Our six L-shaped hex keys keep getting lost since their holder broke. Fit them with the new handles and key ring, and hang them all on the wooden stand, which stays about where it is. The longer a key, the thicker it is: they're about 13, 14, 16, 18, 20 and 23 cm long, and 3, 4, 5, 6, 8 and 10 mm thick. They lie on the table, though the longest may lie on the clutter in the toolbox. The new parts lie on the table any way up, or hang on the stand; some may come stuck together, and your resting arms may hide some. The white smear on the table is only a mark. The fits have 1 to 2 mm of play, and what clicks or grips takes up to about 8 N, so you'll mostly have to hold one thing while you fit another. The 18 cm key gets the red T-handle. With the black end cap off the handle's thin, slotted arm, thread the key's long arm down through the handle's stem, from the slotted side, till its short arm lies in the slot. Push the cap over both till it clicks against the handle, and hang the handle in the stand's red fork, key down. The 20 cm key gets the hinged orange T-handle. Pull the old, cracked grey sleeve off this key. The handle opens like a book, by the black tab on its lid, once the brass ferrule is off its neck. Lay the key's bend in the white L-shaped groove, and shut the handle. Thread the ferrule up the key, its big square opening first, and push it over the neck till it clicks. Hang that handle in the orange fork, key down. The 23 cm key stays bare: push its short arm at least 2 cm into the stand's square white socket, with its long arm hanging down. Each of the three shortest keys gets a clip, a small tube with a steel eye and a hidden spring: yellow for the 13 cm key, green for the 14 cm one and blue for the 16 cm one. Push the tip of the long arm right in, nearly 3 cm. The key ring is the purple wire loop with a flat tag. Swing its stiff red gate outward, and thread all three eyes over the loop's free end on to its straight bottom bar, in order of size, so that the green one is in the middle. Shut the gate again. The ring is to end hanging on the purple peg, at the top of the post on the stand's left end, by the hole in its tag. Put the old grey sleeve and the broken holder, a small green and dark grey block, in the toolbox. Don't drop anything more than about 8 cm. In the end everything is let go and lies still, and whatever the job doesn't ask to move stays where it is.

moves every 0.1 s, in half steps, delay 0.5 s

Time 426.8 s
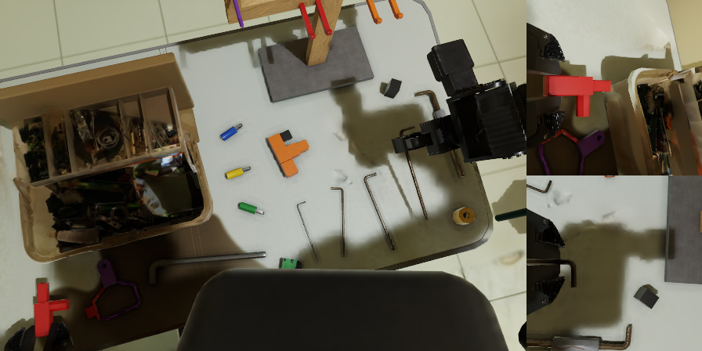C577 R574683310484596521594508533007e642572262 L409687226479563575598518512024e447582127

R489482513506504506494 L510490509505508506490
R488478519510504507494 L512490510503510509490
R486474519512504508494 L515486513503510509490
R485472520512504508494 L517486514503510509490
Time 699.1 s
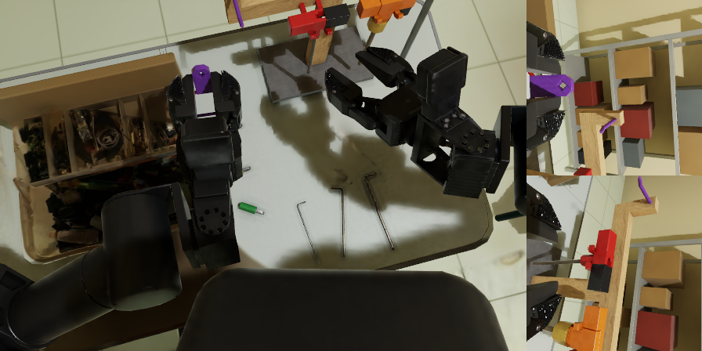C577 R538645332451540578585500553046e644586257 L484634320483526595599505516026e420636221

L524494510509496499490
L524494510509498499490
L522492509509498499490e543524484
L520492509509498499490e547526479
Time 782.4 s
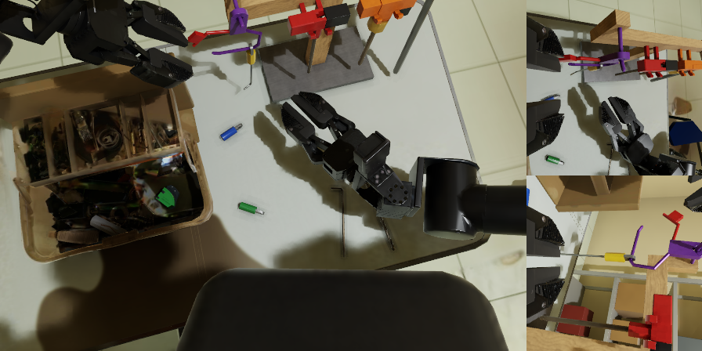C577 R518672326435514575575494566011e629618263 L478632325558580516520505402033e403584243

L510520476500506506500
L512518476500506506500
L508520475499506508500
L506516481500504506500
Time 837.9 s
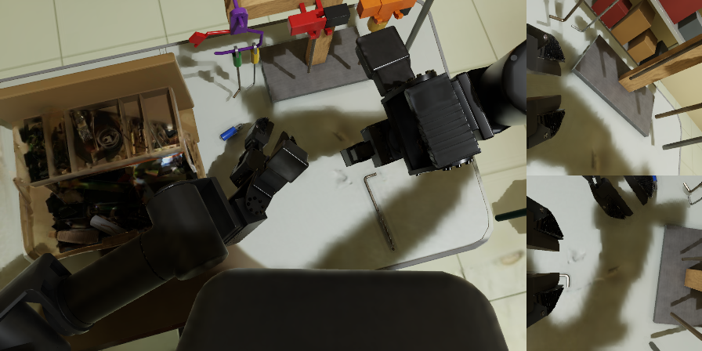C577 R549660298496598518593497537026e630570278 L513688318525556579580534451023e428640225

R514526481494500498500 L498496508495504503500e505498512
R514526481 L496498505493504502500e505498510
R514526481496500499500 L496498505493504502500
R513526479494500498500 L494496505493504502500
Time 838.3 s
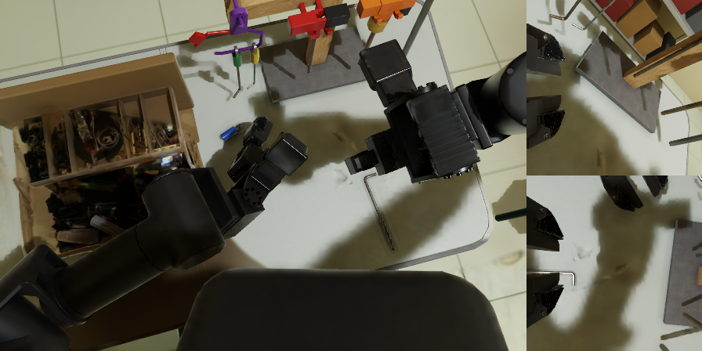C577 R552665295497599516593497536026e631572277 L512689318526561575578533446023e428639228

R513528479 L496496507491504501500
R514528481496500499500 L496496507491504503500
R515526480494500500500 L496496507492504504500
R512526481 L496496505493504502500
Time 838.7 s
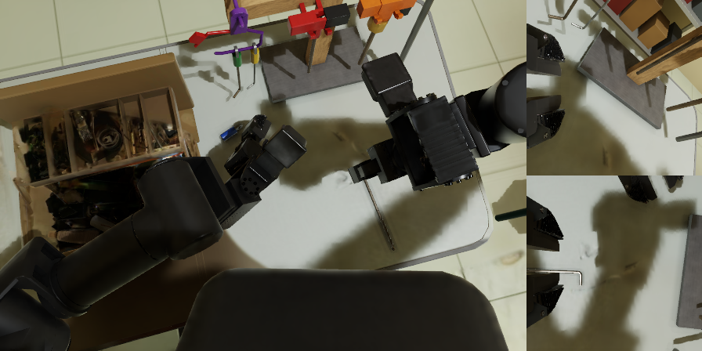C577 R554670293497599513593498536026e632574276 L511689319527565571575532442023e428637230

R514526483496500499500 L494498505493502502500
R514526481494502498500 L494498506493502502500
R514526481494502498500 L494498505493504502500
R514528483 L492498506493504502500
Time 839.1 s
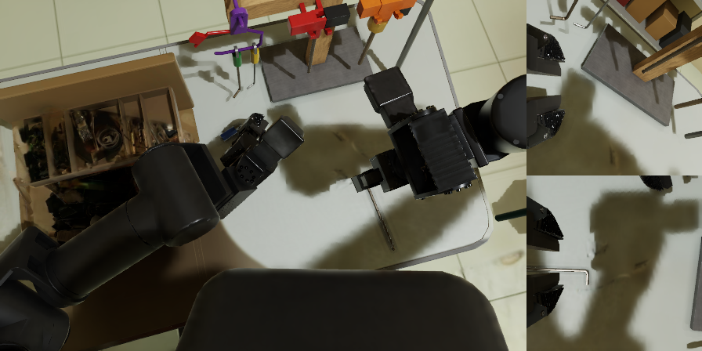C577 R556674290498599511593498536026e633576275 L510689319527570566572530438023e428636233

R514528481496500499500 L492498506491504501500
R514526481494502498500 L490498505491502503500
R514526481 L492496506493502502500
R514526483496500499500 L494496505493504502500
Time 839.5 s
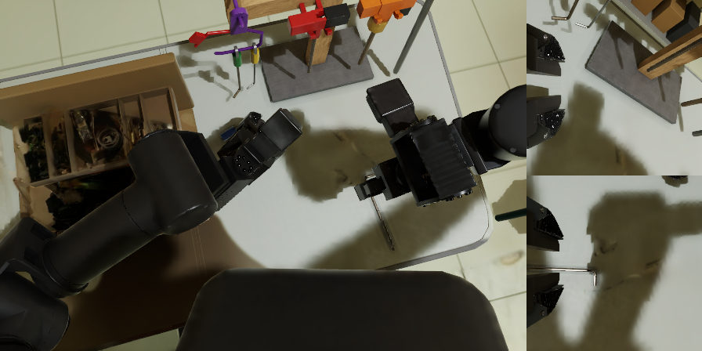C577 R558679287498600508593499536026e634577274 L508690319527574561570528434023e428634236

R512526481 L489498503491504501500
R514526483494500498500 L489500503491502501500
R515528480494502498500e504520493 L487500502491502503500
R514528481e505520491 L486500504491502503500e490470524
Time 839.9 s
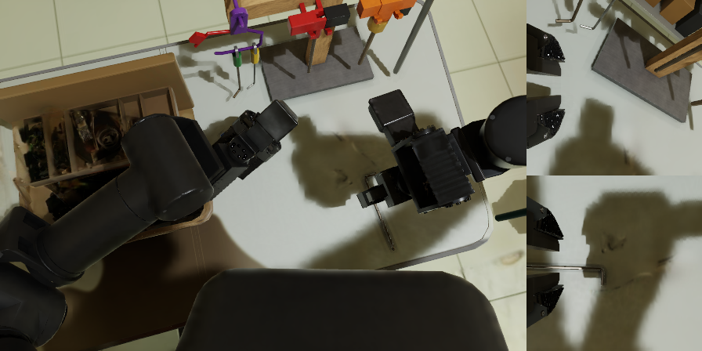C577 R561684284499600506593499536026e634579274 L506690319527579556568526431023e428632239

R514526481494500498500 L490496505493502502500e488468525
R512524483 L484498505493502502500
R514526481496500499500 L484500503491502501500
R513526479494502498500 L484500503491502503500
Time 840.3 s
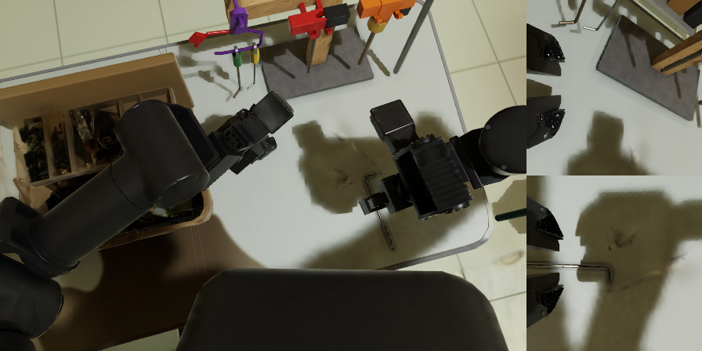C577 R563689281499600504593500535026e635581273 L504691319527583550566522428023e427629242

R510516488 L480502502489502503500
R506506495 L481500500487502502500
R503502497 L476502503489502503500e492462525
R501502496 L480500504489502503500e490460524
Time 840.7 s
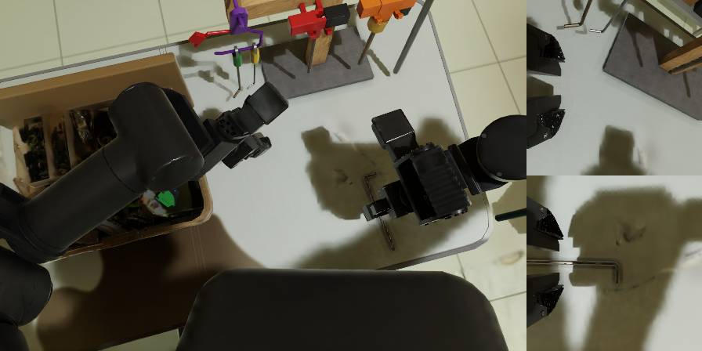C577 R565694279499600501594500535026e635583273 L501691319526586544564519426023e426624246

R501502496 L478500503491502503500
R502502494 L482500503491502503500
R501502496 L487500500493502502500
L488498505495500503500
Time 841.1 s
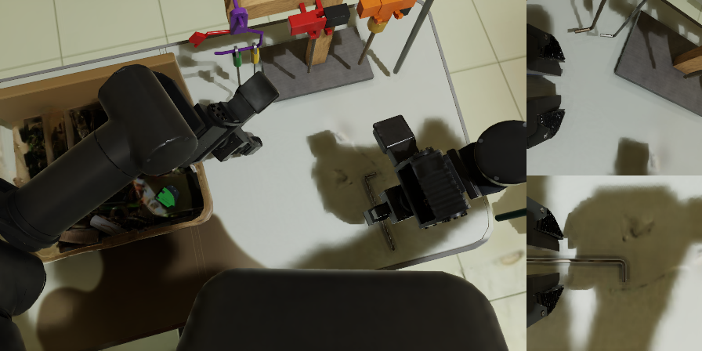C577 R566696277500600500594500534026e635584273 L497692319525590536563514423023e425620249

L489500503493500502500e497472516
L491500501493502502500e497468516
L491498503
L491500503496500501500
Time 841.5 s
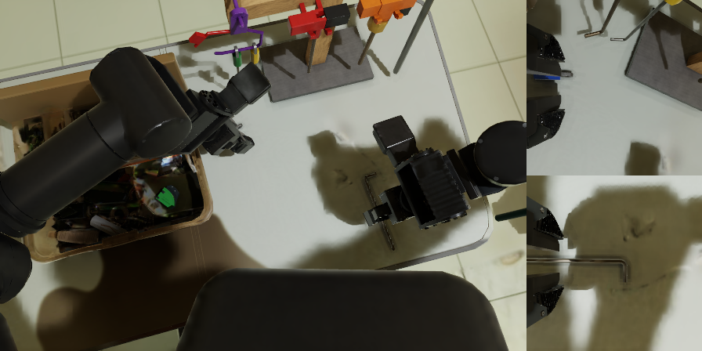C577 R566696277500600499594500535026e635584273 L493692319524593529561509421023e424614252

L489500503494500500500
L491498503
L493498502496502501500
L492500499495502503500e500474513
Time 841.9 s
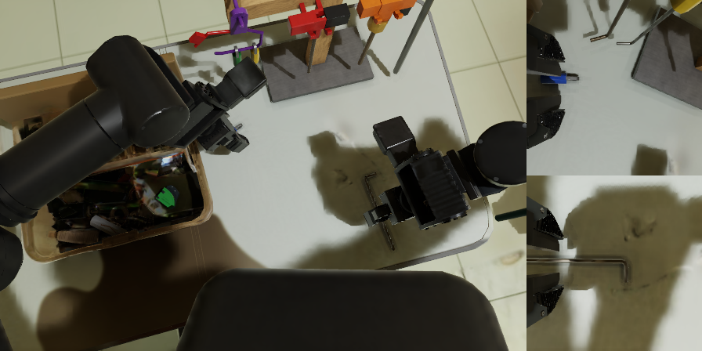C577 R566696277500600499594500535026e635584273 L491693319522594525561507421023e424610255

L490498505495500503500e501472515
L492498504
L494500505496500501500
L494500500496502501500
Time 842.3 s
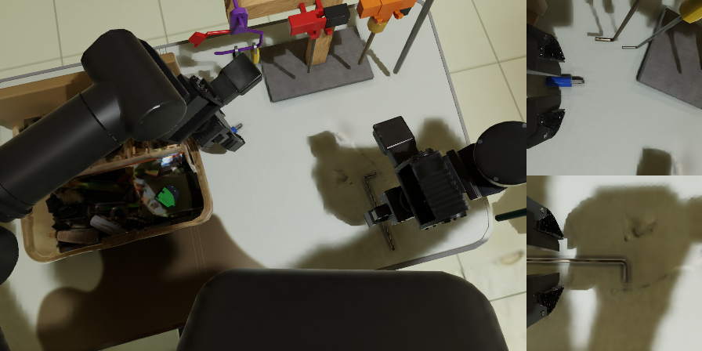C577 R566696277500600499594500535026e635584273 L488693319522595521560504420023e424608256

L495498503496502501500
L497498503
L501498504
L503498503
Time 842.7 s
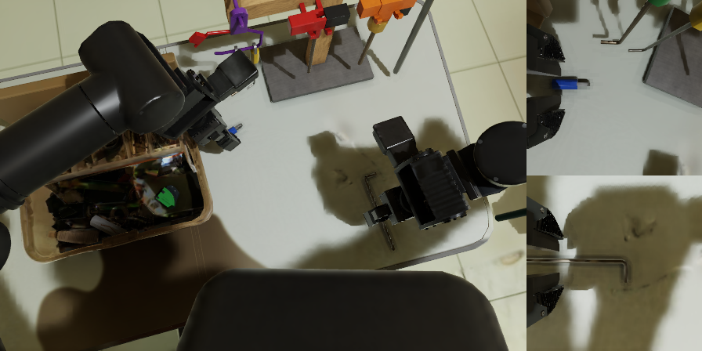C577 R566696277500600499594500535026e635584273 L486693319521596518560502420023e424605258

L504498501
L506498502
L504498501
hold
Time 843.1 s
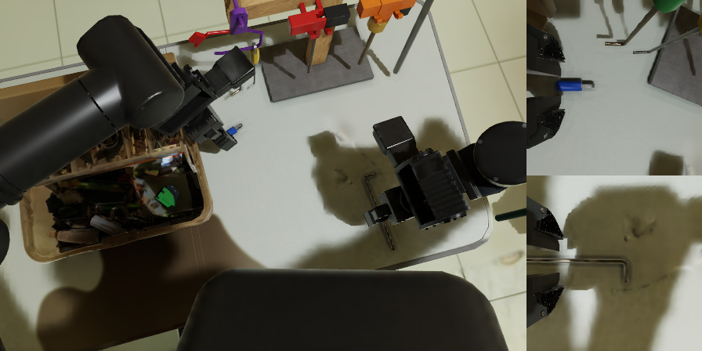C577 R566696277500600499594500535026e635584273 L485693319521597515559500420023e424603259

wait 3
L502506501
L501512503502498501500
L502518501
L503518499
L502516501
L501512498
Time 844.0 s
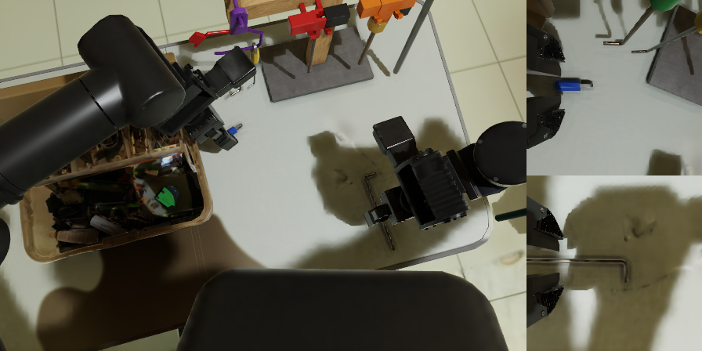C577 R566696277500600499594500535026e635584273 L485693319521597515559500419023e424603259

L503510497
L503512499
L502514501
L500514500e503494505
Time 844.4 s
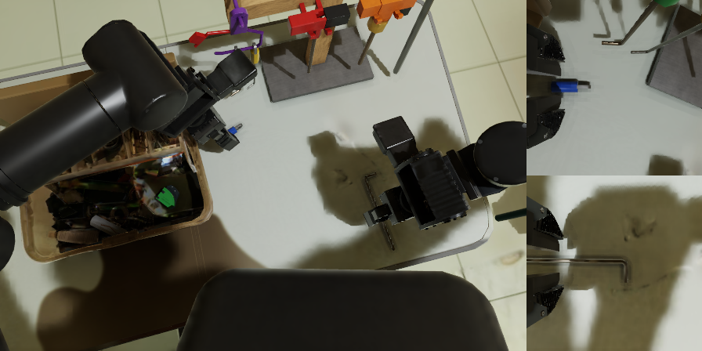C577 R566696277500600499594500535026e635584273 L486696320521596517560501420023e425605258

L503512499e503494505
L500510500
L502510501
L502510501
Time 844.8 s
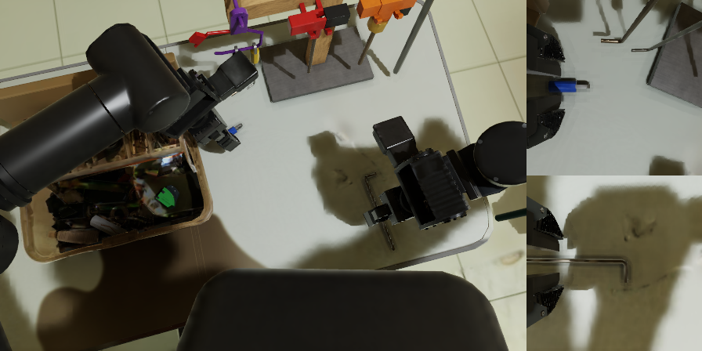C577 R566696277500600499594500535026e635584273 L486698320521596516560501420023e426605259

L501512498
L503512499
L503514499
L503510499
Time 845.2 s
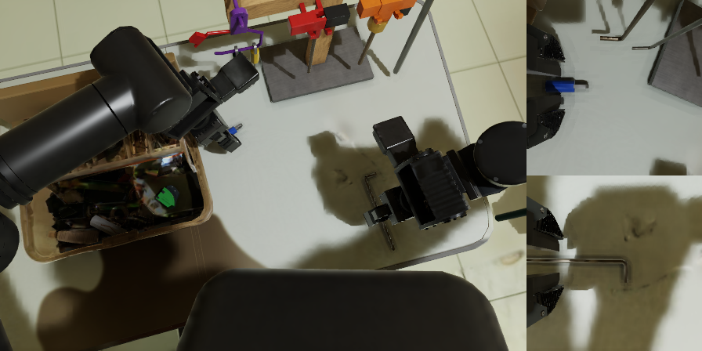C577 R566696277500600499594500535026e635584273 L486699320521596516560501420023e426605259

L499506497498498499477
L499502497500498500477
L501502498500500500484
L499502496498500499486
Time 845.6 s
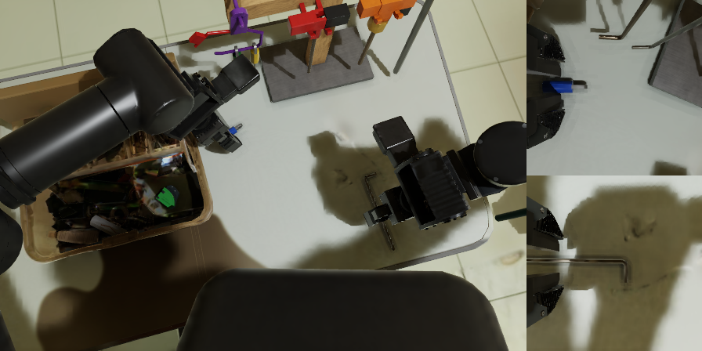C577 R566696277500600499594500535026e635584273 L487701320521596516560501420023e427606259

L498502499500500500486
L498502499500500500486
hold
hold
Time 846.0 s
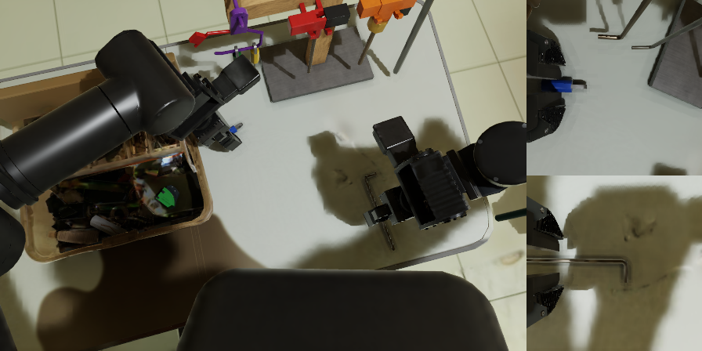C577 R566696277500600499594500535026e635584273 L487702320521596517561501420015e427606259

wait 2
R500504500500500500489
R498508499500500500489
R500510500500502500491
R501510498
R501512498
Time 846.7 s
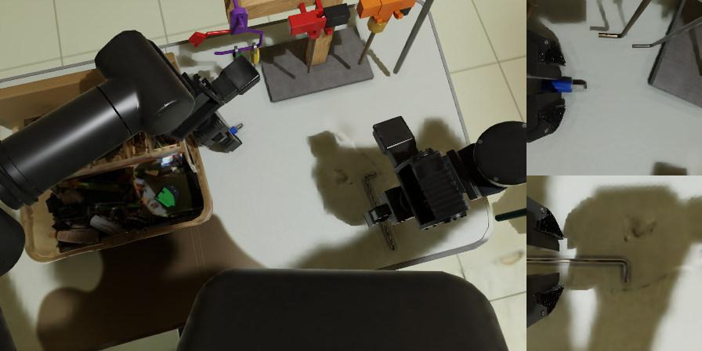C577 R566696277500600499594500535026e635585273 L487702320521596516561500420015e427606259

R500512500
R500512500
R502512501
R502512501
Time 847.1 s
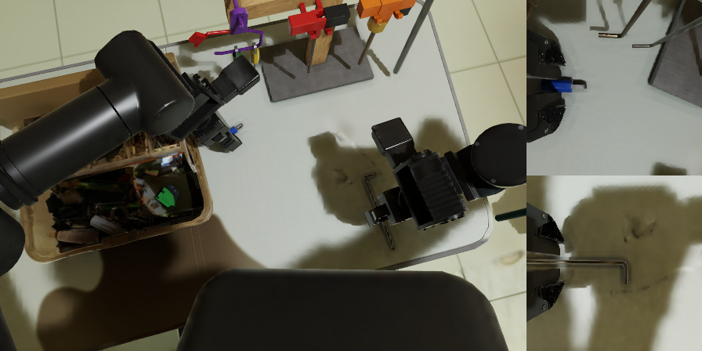C577 R566698276500600499594500534016e634585273 L487702320521596516561500420015e427606259

R502508501
R502506501
R502506501
R502506501
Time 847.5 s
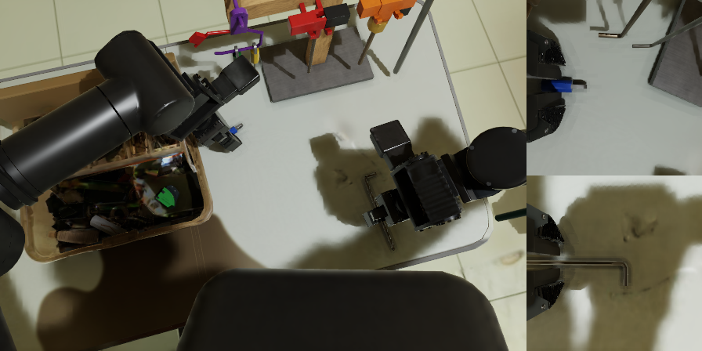C577 R566700276500600499594500534015e633586274 L487702320521596516561500420015e427606259

R500506500
R500506500
R500500500
R500500500
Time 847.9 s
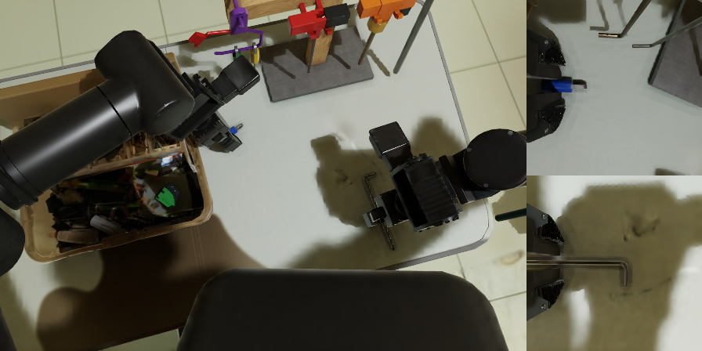C577 R566702276500600499594500534015e633586275 L487702320521596516561500420015e427606259

R500498500
hold
R502498501500500500485
R502498501500500500485
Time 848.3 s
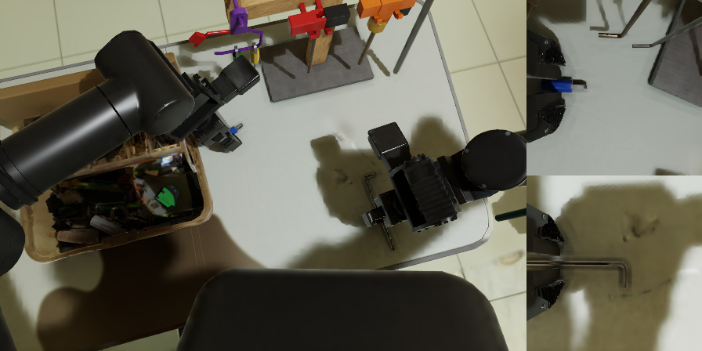C577 R566702276500600499594500534015e632587275 L487702320521596516561500420015e427606259

R500500500500500500491
hold
hold
hold
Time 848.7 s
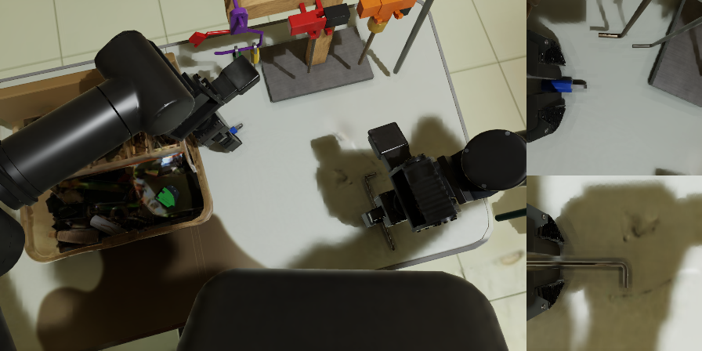C577 R565702276500600499594500534013e632587275 L487702320521596516561500420015e427606259

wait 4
R499472504 L501472498500502500490
R498442506499498502496 L501444496502502501490
R492446518501496504496 L508446502506506500490
R488464524503496505496 L510466503507508498490
R490474524501496504496 L509480497507508498490
R490476524499496504496 L508480496507508498490
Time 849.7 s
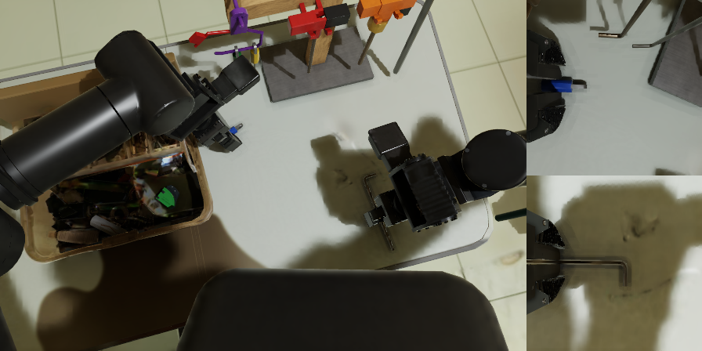C577 R566701276500600499594500534005e633586275 L487702320521597516560500420015e427606259

R492476527501496504496 L509480497507508498490
R492476527e503496497 L507480498508508501490
R492476525501496504496 L509480497508508501490
R495484517 L507484498504506499490
